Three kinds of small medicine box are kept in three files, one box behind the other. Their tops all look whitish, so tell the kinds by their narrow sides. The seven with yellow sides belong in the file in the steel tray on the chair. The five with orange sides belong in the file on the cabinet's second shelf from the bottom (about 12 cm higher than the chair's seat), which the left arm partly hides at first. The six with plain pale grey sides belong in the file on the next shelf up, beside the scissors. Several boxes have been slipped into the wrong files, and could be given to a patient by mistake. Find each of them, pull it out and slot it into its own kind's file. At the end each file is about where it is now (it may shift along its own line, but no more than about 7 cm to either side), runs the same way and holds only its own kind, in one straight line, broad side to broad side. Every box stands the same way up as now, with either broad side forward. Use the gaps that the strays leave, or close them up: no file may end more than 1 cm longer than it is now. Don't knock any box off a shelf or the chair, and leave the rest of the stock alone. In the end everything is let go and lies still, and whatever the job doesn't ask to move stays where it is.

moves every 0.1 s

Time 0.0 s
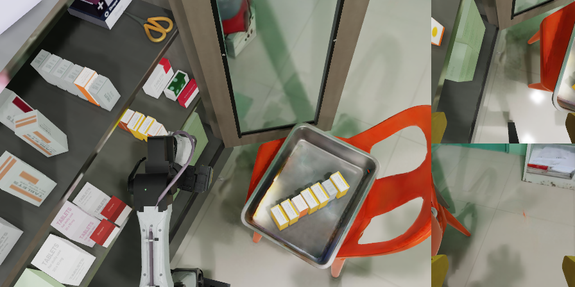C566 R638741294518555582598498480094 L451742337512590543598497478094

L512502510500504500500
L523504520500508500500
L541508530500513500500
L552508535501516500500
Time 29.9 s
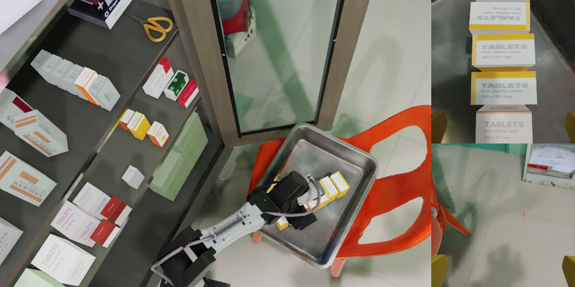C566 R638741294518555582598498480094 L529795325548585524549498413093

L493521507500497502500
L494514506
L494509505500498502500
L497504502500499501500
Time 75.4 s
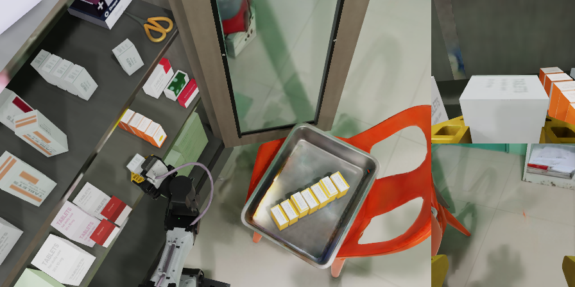C566 R638741294518555582598498480094 L413753345418505556556500583040

L530420495509505497490
L527421497508504497490
L525422500508503497490
L520421500507502497490
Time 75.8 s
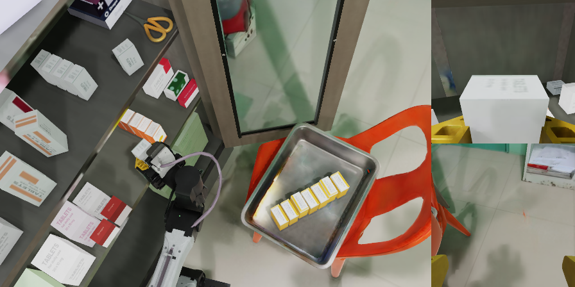C566 R638741294518555582598498480094 L425728346423505564564500577040

L517421501506501497490
L513421503507500497490
L510422503507499497490
L507427502506498498490
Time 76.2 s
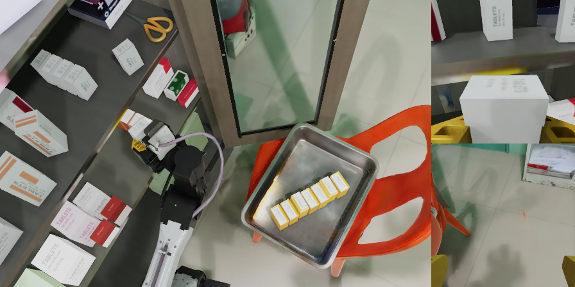C566 R638741294518555582598498480094 L429708349425506566566501575040

L506431502506498498490
L502439504505498498490
L500446506503498498490
L489460511503497498490
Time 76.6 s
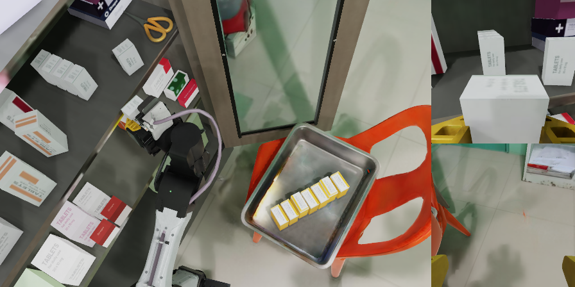C566 R638741294518555582598498480094 L431687354424506565565501576040

L479471515504495498490
L468483516504493498490
L466490517504493498490
L466496518504493499490
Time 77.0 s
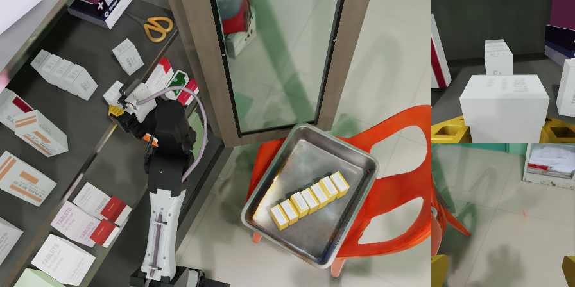C566 R638741294518555582598498480094 L421684361418506557557500582040

L466498518504493499490
L470498515503494499490
L475498511502494499490
L486493504503497499490
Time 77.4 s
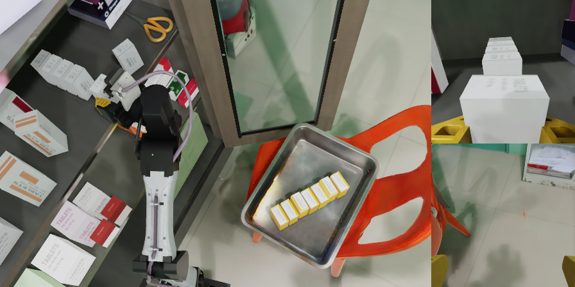C566 R638741294518555582598498480094 L411688367414507551551501586040

L493490498504499499490
L498488495505500499490
L498488494505500499490
L498488494505499500490
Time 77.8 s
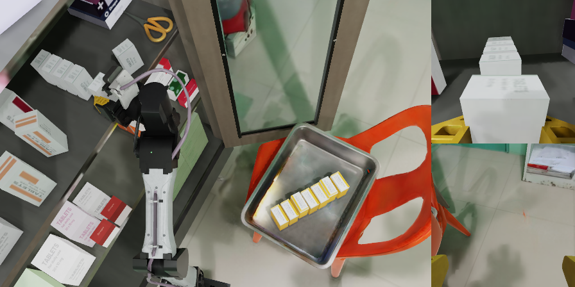C566 R638741294518555582598498480094 L410688368414507551551502586040

L498488494505499500490
L498489493504499499490
L498491493503499499490
L498490494504499499490
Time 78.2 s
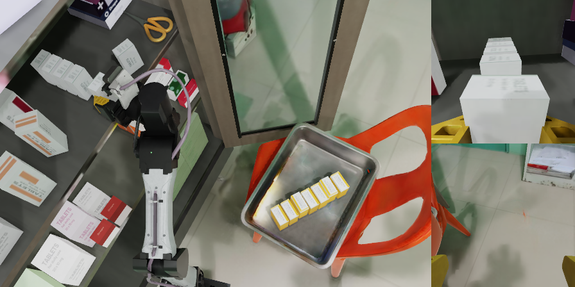C566 R638741294518555582598498480094 L410688368414507551551501586040

L498489494504499500490
L498490494504499500490
L498490494504499499490
L498491494503499499490
